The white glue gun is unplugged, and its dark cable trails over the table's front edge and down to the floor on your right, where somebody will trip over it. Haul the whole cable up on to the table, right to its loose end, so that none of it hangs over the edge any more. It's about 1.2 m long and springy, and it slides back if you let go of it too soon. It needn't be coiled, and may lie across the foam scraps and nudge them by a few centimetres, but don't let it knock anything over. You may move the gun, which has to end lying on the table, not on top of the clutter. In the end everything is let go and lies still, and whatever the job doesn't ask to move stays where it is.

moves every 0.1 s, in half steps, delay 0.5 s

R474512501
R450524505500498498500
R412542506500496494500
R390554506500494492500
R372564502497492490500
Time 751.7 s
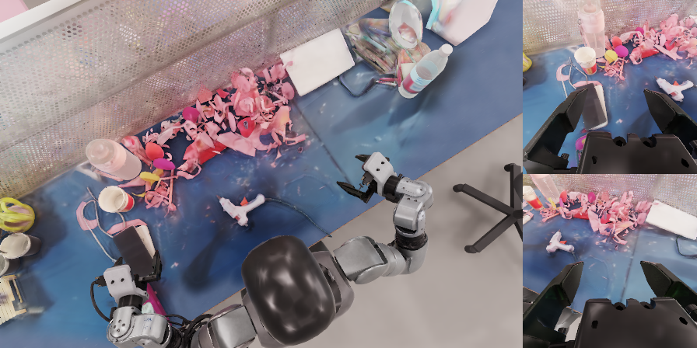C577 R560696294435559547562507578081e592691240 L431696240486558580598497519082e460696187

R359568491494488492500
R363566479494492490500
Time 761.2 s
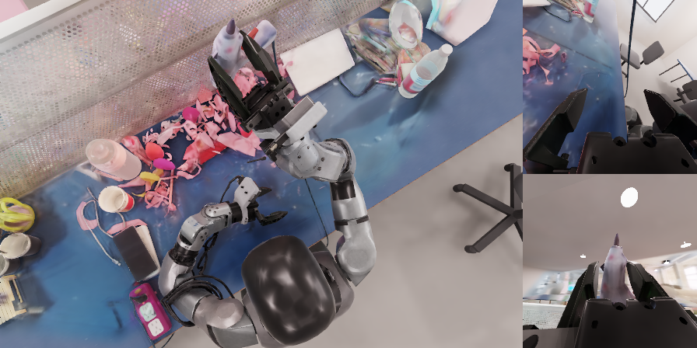C577 R495576299450427546568500574037e542647286 L520703274589538528544450425082e457693227

L577548512500498506500
L553538511500498506500
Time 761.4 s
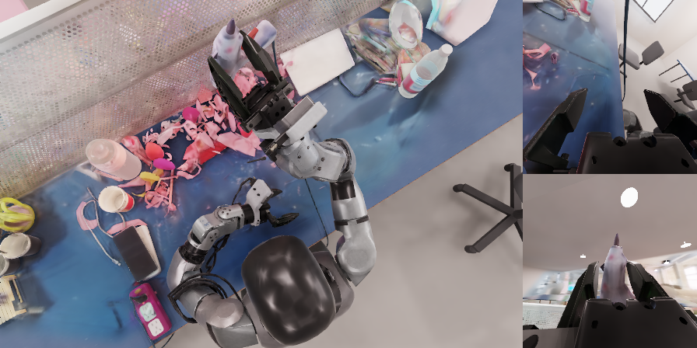C577 R495576299450427546568500574037e542647286 L533706272589537526543449425080e464698229

L538530508e538512504
L518518503500500504460
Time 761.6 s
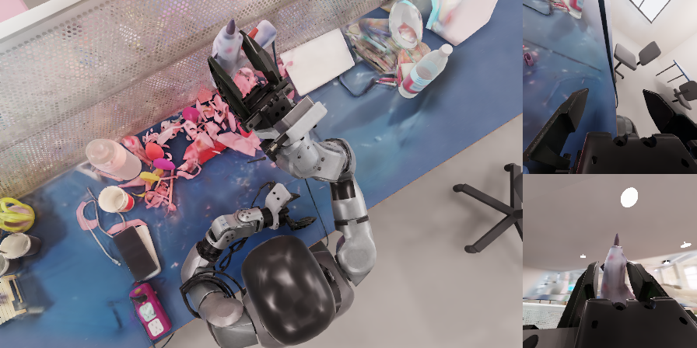C577 R495576299450427546568500574037e542647286 L541708271590536526542449425074e469701231

L508512500500500502460
L500508498500500502460
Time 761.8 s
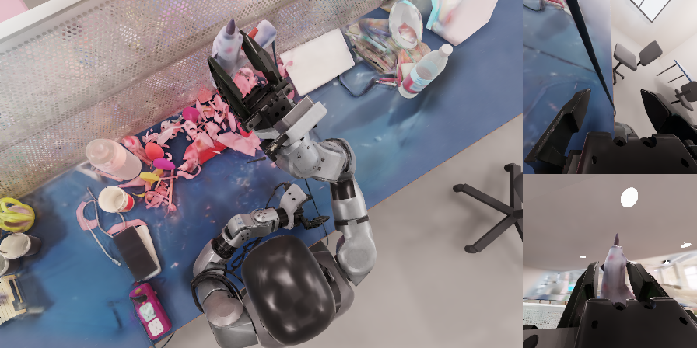C577 R495576299450427546568500574037e542647286 L548711272589537526543449425070e474702233

L502504496500500500462
L502502496500500500474
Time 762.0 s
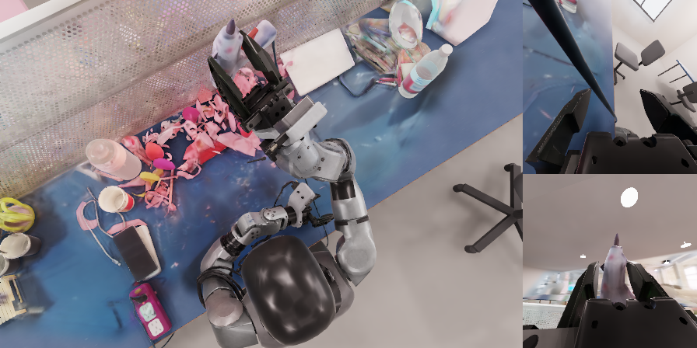C577 R495576299450427546568500574037e542647286 L551713274588538527544450426070e478703234

L502502498500500500492
L502502498
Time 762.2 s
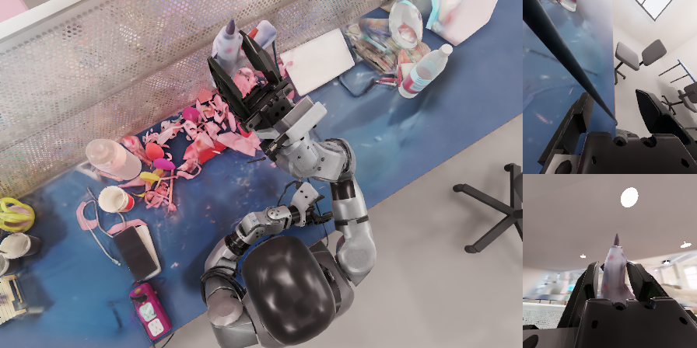C577 R495576299450427546568500574037e542647286 L552714274588539527545450426038e479704234

L502502498
L504500496
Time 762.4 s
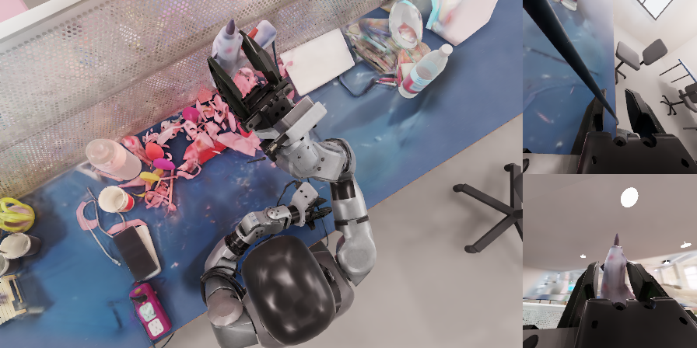C577 R495576299450427546568500574037e542647286 L552714274588539527545450426009e479704234

L504498496
L504500498
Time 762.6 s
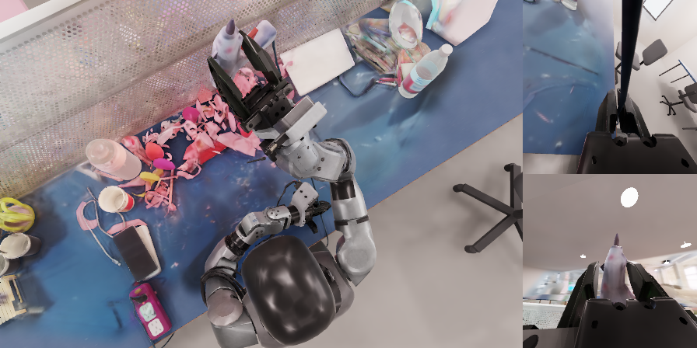C577 R495576299450427546568500574037e542647286 L552714274588539527545450426003e479704234

hold
hold
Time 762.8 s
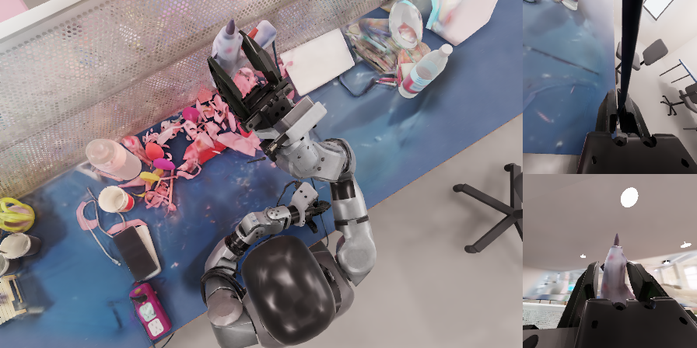C577 R495576299450427546568500574037e542647286 L552715274588539527545450426003e479704234

hold
hold
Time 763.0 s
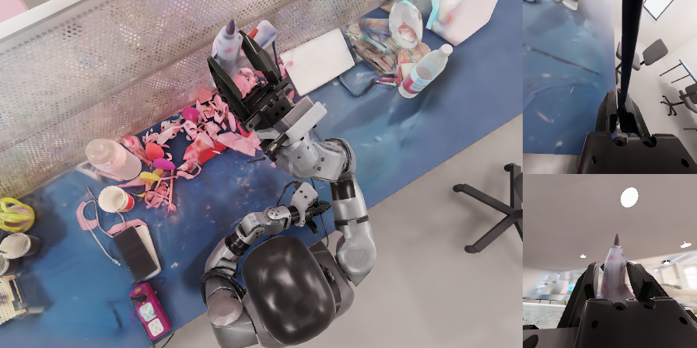C577 R495576299450427546568500574037e542647286 L552714274588539527545450426003e479704234

hold
R504508508498500500490 L476488509506496500498
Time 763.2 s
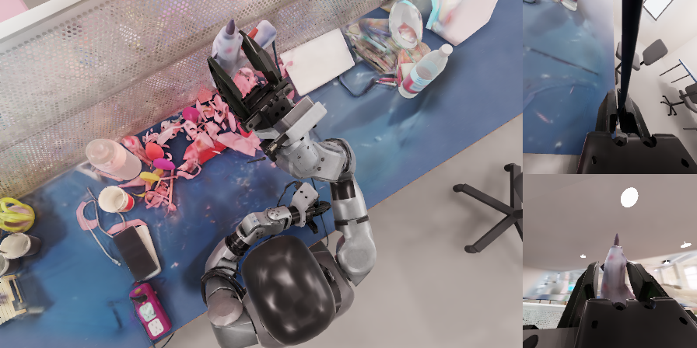C577 R495576299450427546568500574037e542647286 L553714273588539527544450426003e479704234

R509514516494502502490 L455474518510492497498
R515526529488502503490 L422450534518486495498
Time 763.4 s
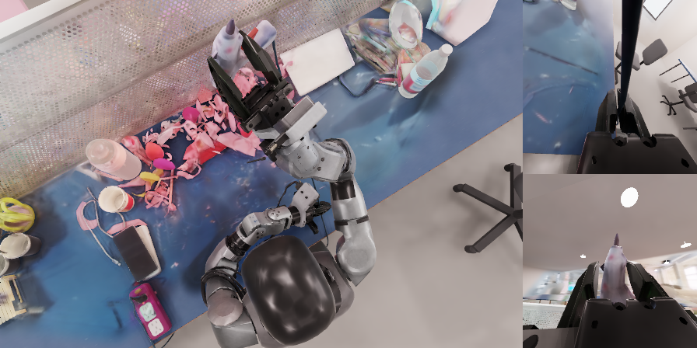C577 R495576299450427546568500574037e542647286 L552715273588539527545450426003e479704234

R522532537484502505490 L402434545524482493498
R522540543480502503490 L390418548528480493498
R524540543480502503490 L388410550530476492498
R526540543480502505490 L386398548532472492498
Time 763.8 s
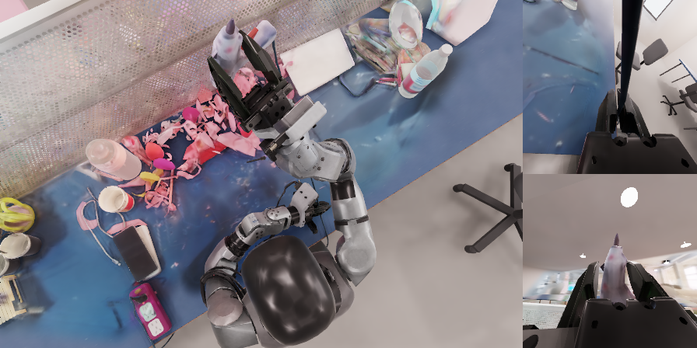C577 R495577300450427547568500573037e542648286 L549714275587539530547452426003e477704233

R526540543480502505490 L384392546534468494498
R524540541482502505490 L384384544534464496498e465476486
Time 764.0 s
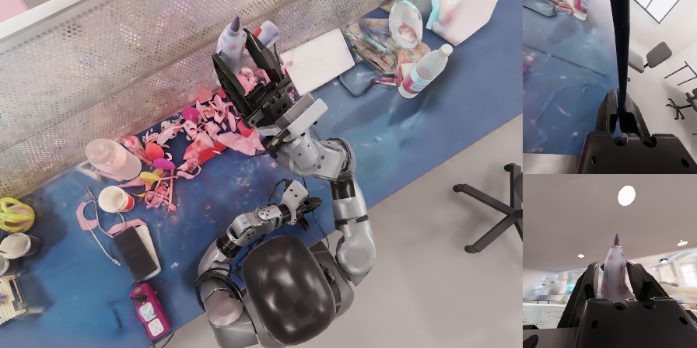C577 R497579303452428551569504572037e543650287 L541711278586537536550456426003e472702231

R524540539482502505490 L386378544536462498498e472474491
R524540539482502505490 L382380542534460500498
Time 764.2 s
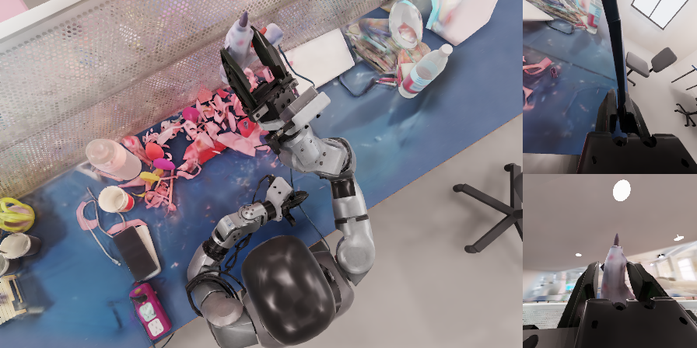C577 R498583307453431555570509571037e544652288 L531704282584532544554461426003e466700229

R526536537482502505490 L376382542534458502498
R526530535482502507490 L380380540534460500498
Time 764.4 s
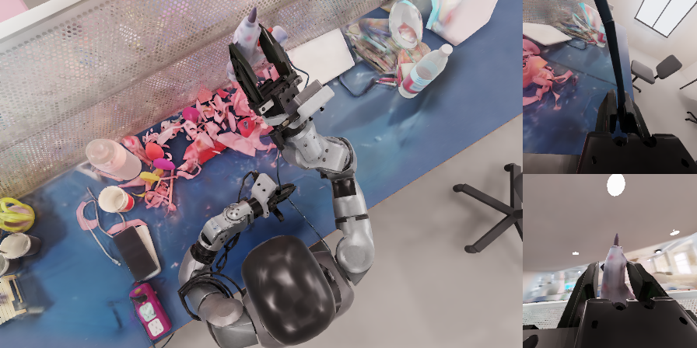C577 R500586311455434560570514569037e545655288 L521696286579527554561467428003e462698228

R526526531484504509490 L382380538534458498498
R525522527487504511490 L393370529536460498498
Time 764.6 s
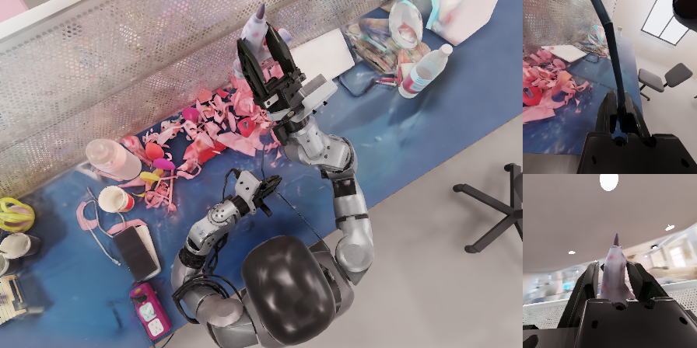C577 R502590315457437564572519567037e546657289 L512687290573520565568473432003e459696226

R523520523487502511490 L405364521536460498498
R523518521487502513490 L420352508536460496498
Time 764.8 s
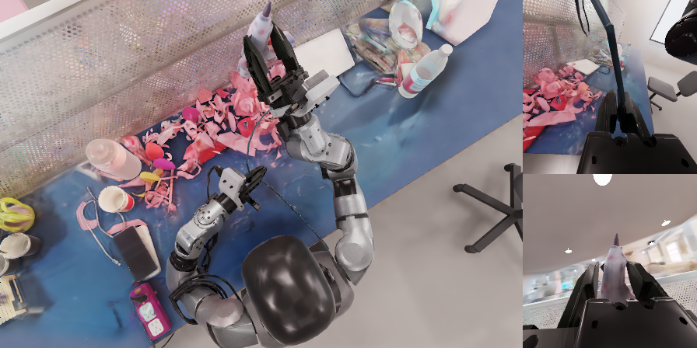C577 R504593318458440568572524565037e547660289 L502677293565514575576481438003e456693226

R523516519487502513490e490518499 L432348499536462494498
R521516519489502513490 L440346493534464494498e502442540
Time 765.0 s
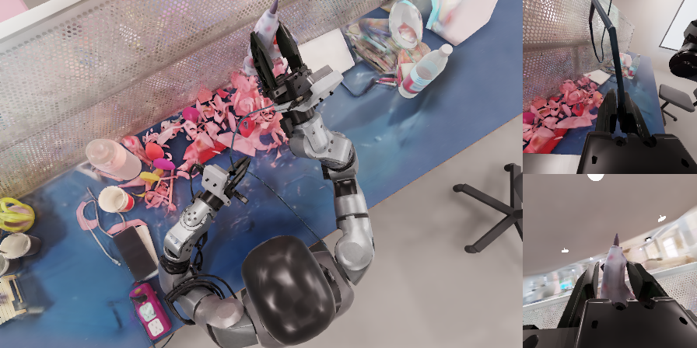C577 R507596321461442572572529563037e548661289 L493668297556507583583487445003e454690226

R523518521489504511490 L440348493532462494498e506434542
R527518525489508511490 L443352491532464494498
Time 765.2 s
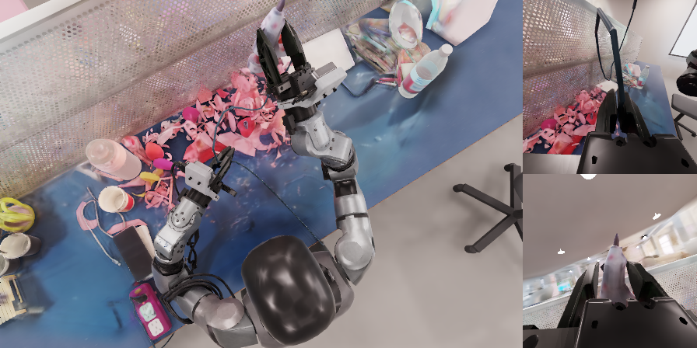C577 R509597323464444575573533560037e548662289 L485657299546498589588492454003e453686228

R525516521489506513490 L444360493530464496498
R523516521487506513490 L456368492530468494498
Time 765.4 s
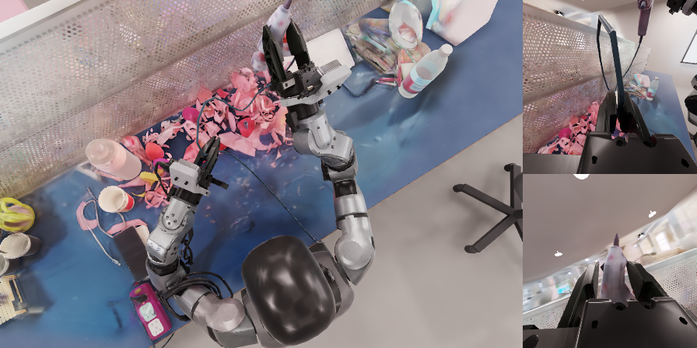C577 R511599325467446577570540558037e547664289 L479640299534485593594497465003e452680232

R523518523487506513490 L468372492528472495498
R523520523487504511490 L476378491528476497498
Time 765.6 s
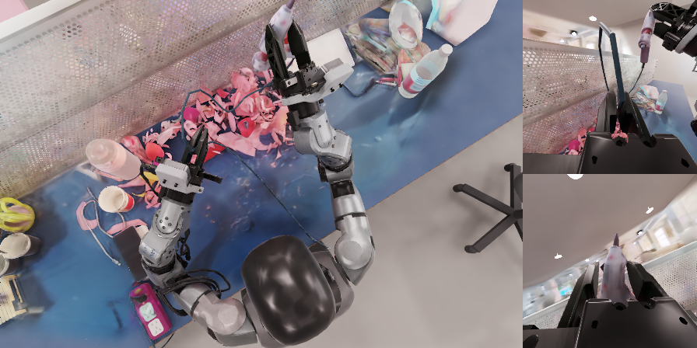C577 R512600327469447579570544556037e547665289 L477630299529478593595498470003e453676234

R523520523489504511490 L478378491528478497498
R521518521489504511490 L480388493526478497498
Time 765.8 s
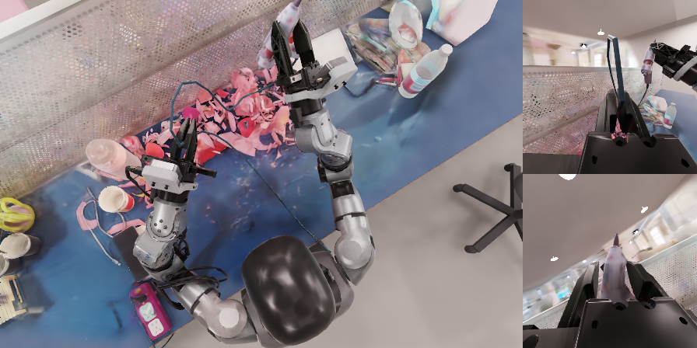C577 R515602329473449582569549553037e546666288 L473614298518466592598500482003e454667238

R517516519489502511490 L482396493522480497498
R513514515492502506490 L482422495516484497498
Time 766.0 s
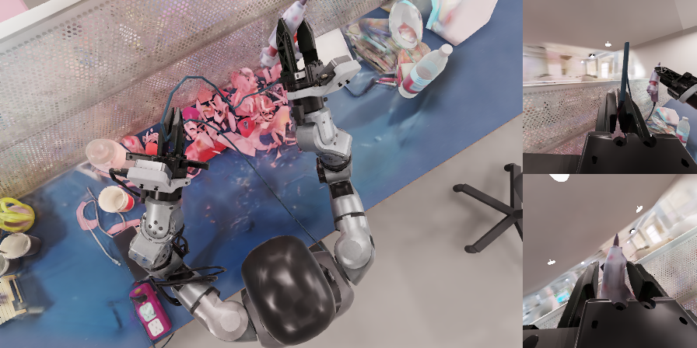C577 R517603331477452585568554549037e546667288 L472603296511458590599501488003e455661240

R508512510494502504490 L484444497512488497498e522466505
R500508504 L486472499506492498498
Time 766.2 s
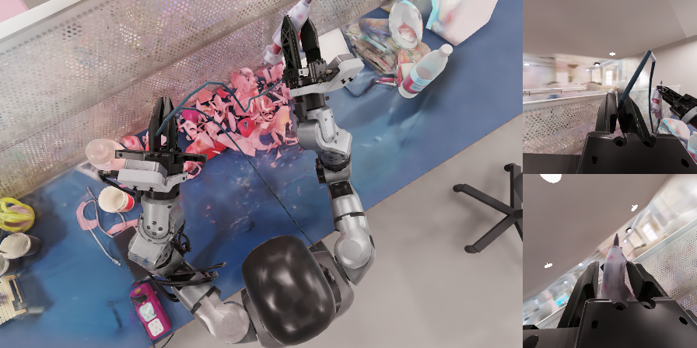C577 R519604333479454586567557547037e546667288 L471595296507452587600501492003e457656241

R498506502 L488482495504494498498
R498504500 L485488489504494498498
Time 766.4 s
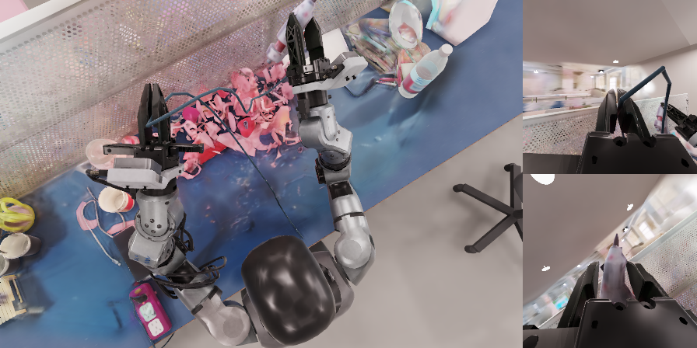C577 R521605334482456588565561544037e546668288 L471585295503445584600501497003e459651242

L492490490
L494490490
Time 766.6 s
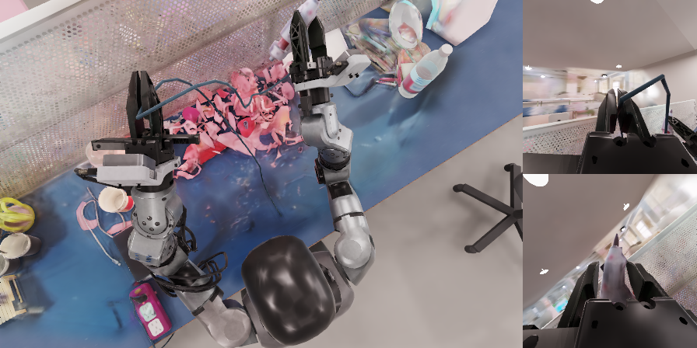C577 R522606335484457589564564543037e545668288 L470581295499443582600500501003e461648242

R496502498 L494492492
L496492492
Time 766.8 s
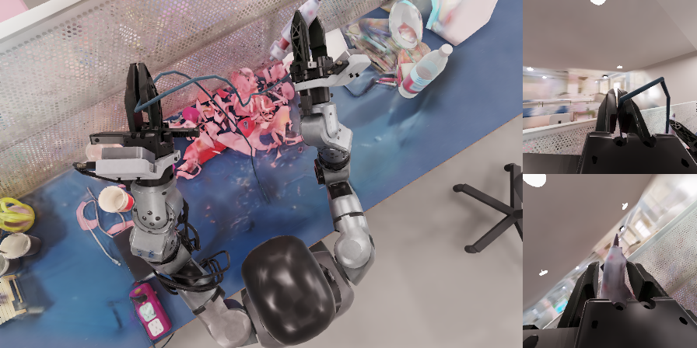C577 R522606336484458589564564542037e545668288 L470580296499443582600500501003e462647243

L496494494
L496496496
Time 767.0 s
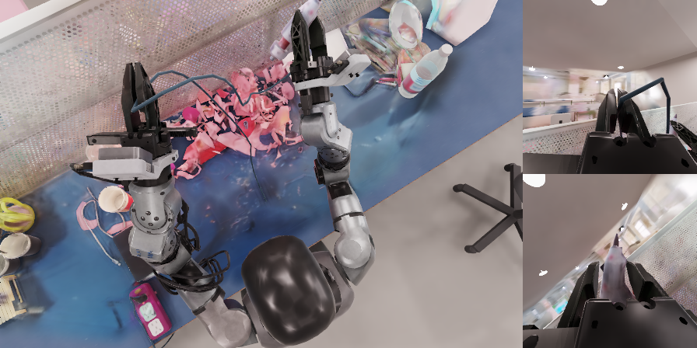C577 R522606336484458589564564542037e545668288 L469580296498442582600500502003e462647243

hold
hold
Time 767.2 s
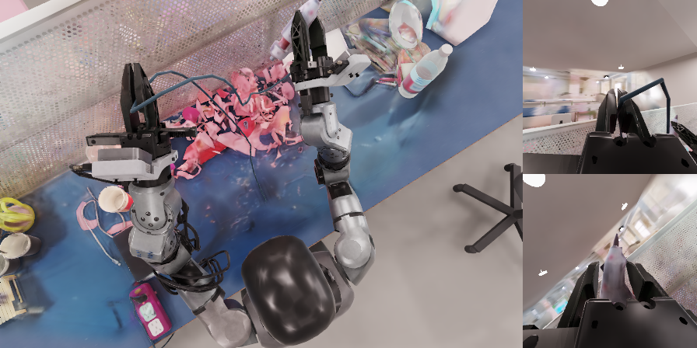C577 R522606336484458589564564542037e545668288 L469579296498442581600500502003e462647243

hold
hold
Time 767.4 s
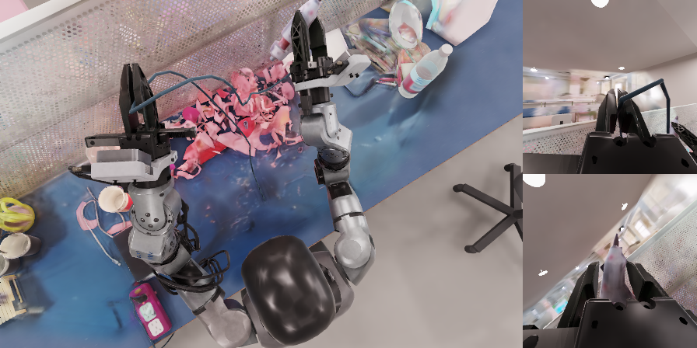C577 R522606335484458589564564542037e545668288 L469579295498441581600500502003e462647243

R508526506494506496490 L506526508492504500498
R515552511486514493490 L511554515484506501498
